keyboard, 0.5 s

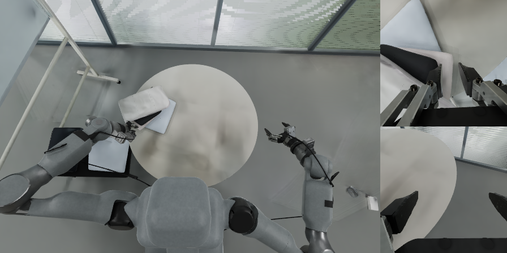R 450 1022 342, -28 58 77, 94 0 35, 100. L -290 1110 349, 25 91 32, -59 41 -70, 24. Camera 1186, 1 95 31, 100 -1 0

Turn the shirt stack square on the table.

L> d3 f6 w3
